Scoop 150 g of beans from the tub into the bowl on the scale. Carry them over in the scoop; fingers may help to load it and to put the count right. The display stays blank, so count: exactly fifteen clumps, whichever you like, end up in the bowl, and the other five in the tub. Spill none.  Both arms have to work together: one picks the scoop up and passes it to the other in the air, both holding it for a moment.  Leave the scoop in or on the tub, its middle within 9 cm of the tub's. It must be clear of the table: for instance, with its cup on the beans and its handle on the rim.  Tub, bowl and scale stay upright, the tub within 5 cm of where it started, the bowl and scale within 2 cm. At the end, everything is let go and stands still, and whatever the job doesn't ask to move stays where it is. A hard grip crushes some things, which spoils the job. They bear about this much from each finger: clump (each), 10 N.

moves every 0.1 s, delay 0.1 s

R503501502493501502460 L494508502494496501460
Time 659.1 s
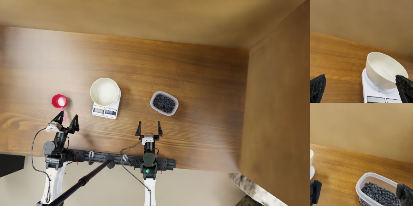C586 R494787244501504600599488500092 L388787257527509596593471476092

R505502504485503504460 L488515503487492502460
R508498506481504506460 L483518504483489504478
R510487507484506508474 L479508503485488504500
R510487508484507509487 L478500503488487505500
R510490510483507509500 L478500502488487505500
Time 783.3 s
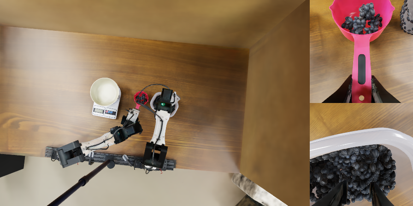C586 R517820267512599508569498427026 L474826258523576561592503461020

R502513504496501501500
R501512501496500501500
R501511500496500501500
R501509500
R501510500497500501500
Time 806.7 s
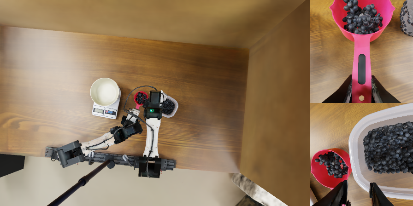C586 R498808268495597524578519440025 L474826258523576561592503461020

R520483501503504494500
R518483501503503494500
R517484501502503495500
R517484500502502495500
R517483501502502495500
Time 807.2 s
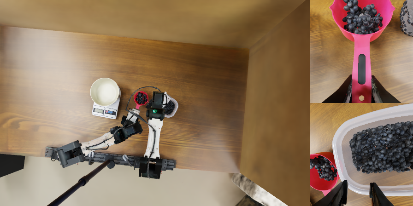C586 R502807266499598522576515437025 L474826258523576561592503461020

R515484502503502495500
R512484504503501495500
R510484505504500496500
R509484505504500496500
R509484505504500496500
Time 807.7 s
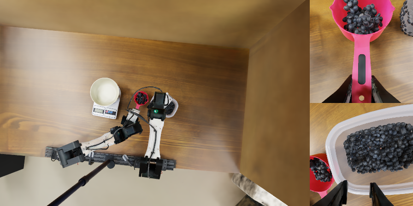C586 R504807266500598521575514435025 L474826258523576561592503461020

R509484505504500496500
R507487504503500497500
R504493502
R502498500
hold
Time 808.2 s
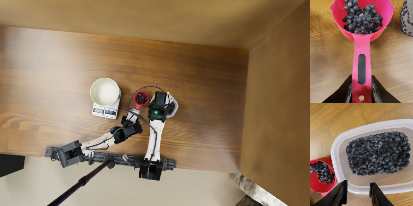C586 R506803267503597524575513436025 L474826258523576561592503461020

hold
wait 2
R508506499498496494500
R517511498496492487500
R524516497493489482500
R527522496491488479500
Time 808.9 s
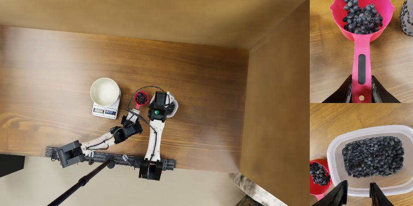C586 R509803267511596524580506440025 L474826258523576561592503461020

R529530493488488479500
R530537490486487478500
R525544487483492485500
R520545487482496492500
R515543489484499497500
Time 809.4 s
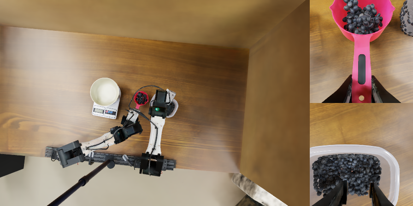C586 R519813267529594515585481451025 L474826258523576561592503461020

R509533492489500499500
R504520495494500499500
R501512498497500499500
R501511498
R500511498
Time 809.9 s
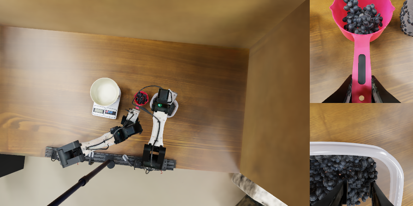C586 R522818265531595508585477453025 L474826258523576561592503461020

R500511498
R500511498
R501514497496500500500
R502516497495501501500
R502513497496501501500
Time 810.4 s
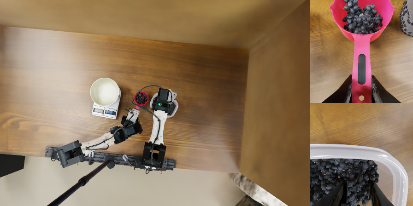C586 R522821265531595506585475453025 L474826258523576561592503461020

R502510499497501501500
R502507500
R503508501498501501500
R504508501
R503509502498501501500
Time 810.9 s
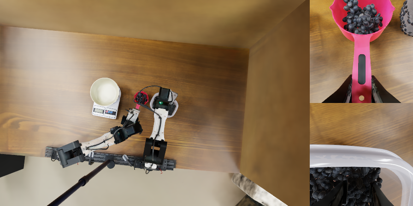C586 R523826264530595501585474453025 L474826258523576561592503461020

R503508503498501501500
R502506502
R502503502
hold
hold
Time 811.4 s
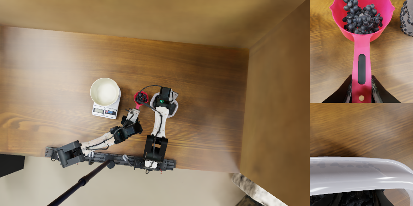C586 R524827264530596499584474453025 L474826258523576561592503461020

hold
R500501501500500500494
R500500501500500500494
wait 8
R500500499500500500505
R500500499500500500505
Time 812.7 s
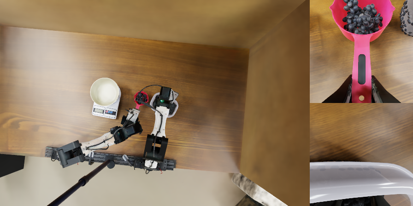C586 R524828265529596500584474453022 L474826258523576561592503461020

R500500499500500500496
R500500499500500500493
hold
hold
hold
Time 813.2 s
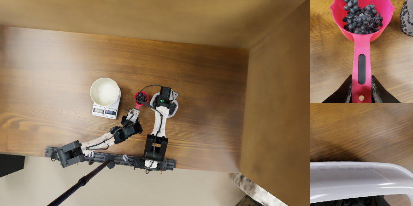C586 R524828265529596500584474453020 L474826258523576561592503461020

hold
R499495501501500500500
R497491502502499500500
R494481503506498499500
R491471504509497498500
R487456501513496498500
R483450496515495498500
R474458488513493498500
R467468482510490499500
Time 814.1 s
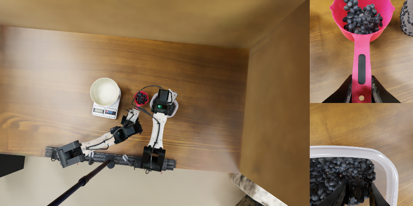C586 R521812265532593517585479452020 L474826258523576561592503461020

R469483482505490500500
R477491485503493500500
R483497487501495500500
R485499488501496500500
R487498490501496500500
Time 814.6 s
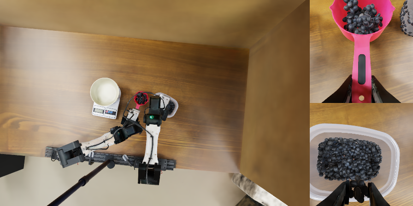C586 R512807260531592525589481460020 L474826258523576561592503461020

R488497491501496500500
R489497491501497500500
R489498491501497500500
R491499491
R493500492
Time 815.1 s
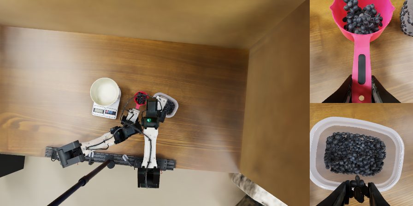C586 R509806259530591527591481463020 L474826258523576561592503461020

R495500493
R496500494
R496500494
R496500494
R496500494
R497500496
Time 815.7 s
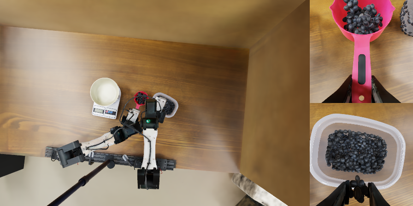C586 R508806258530591527591481464020 L474826258523576561592503461020

R499501498
hold
hold
hold
hold
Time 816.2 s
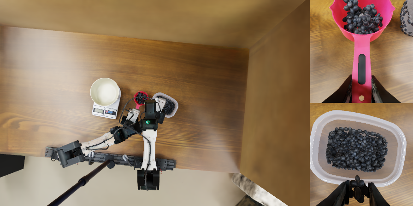C586 R508806257530591527591481463020 L474826258523576561592503461020

R488500510499502505500
R476500519499504510500
R470499527499505512500
R466499533500507515500
R464499534500508516500
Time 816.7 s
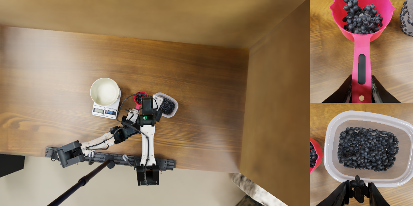C586 R501806262524594523591487461020 L474826258523576561592503461020

R465500532500508516500
R463500532500508517500
R462500533499508517500
R464501531499508516500
R466512529496508515500
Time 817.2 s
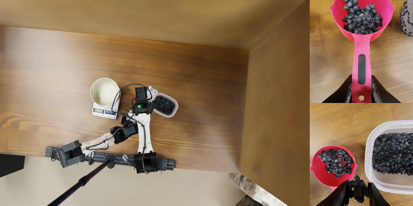C586 R488806273509598520588501452020 L474826258523576561592503461020

R469522526493508514500
R478520520494506511500
R487525511492504507500
R493528508492503505500
R495523508494502503507
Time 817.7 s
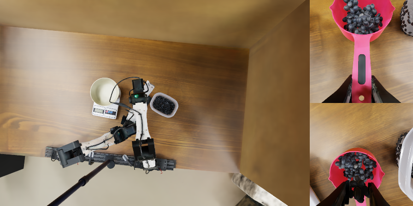C586 R481814278501600510584504445020 L474826258523576561592503461020

R497517506496501503507
R496487508505500503500
R494465509511499504500
R507459503513497503500
R519460495514496501500
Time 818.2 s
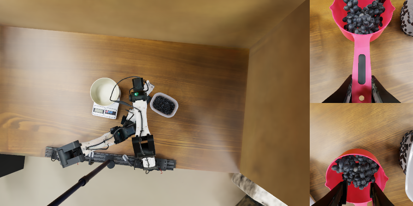C586 R481811279500599513583507445026 L474826258523576561592503461020

R521476491510495500500
R530490487506494498500
R533497486504493496500
R534497486503493496500
R524495493504493497500
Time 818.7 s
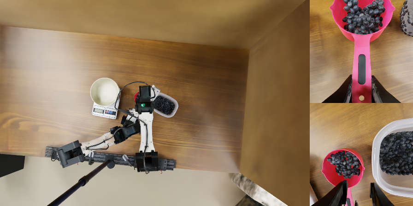C586 R492805272502597522585510448026 L474826258523576561592503461020

R520496495504493497500
R518497494503494497500
R519498494502495497500
R517497496503495497500
R515497498503495498500
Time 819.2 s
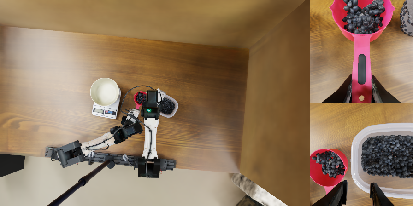C586 R499805269504597526588509453026 L474826258523576561592503461020

R513498497502496498500
R512498498502497499500
R511498498502497499500
R511497499502497499500
R509497500502497499500
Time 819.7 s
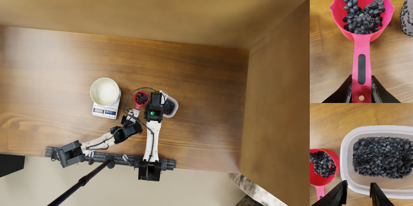C586 R503804267505596527589508454026 L474826258523576561592503461020

R506498501502497499500
R504499502502497500500
R504499502
R504499502
R503498502
